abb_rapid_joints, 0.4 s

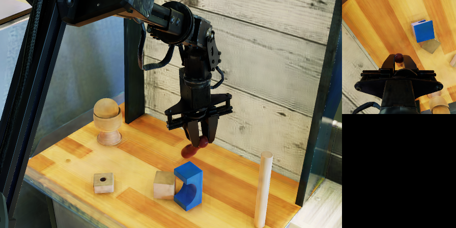R joints 15 37 -8 -2 58 -47, 400 95 77, 5 -4 -100, -88 46 -6, 17. Camera -85 -266 508, 63 54 -55, 65 -76 0
MoveAbsJ [14.7,37.2,-7.8,-1.6,57.6,-46.9], vmax, fine, tool0;
g_MoveTo 17.1;

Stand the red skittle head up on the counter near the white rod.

MoveAbsJ [12.3,39.3,-13.2,-16.1,70.2,-41.4], vmax, fine, tool0;
g_MoveTo 0.0;
